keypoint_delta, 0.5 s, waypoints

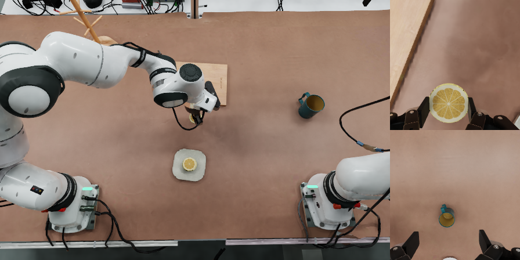R 579 553 634, -2 100 -6, 100 2 3, 88. L 0 963 429, 5 100 1, 32 -1 -95, 57. Camera 1029, 0 93 36, 100 0 0

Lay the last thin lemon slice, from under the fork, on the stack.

R500500500505500500496500500 L481485349489500511492498488
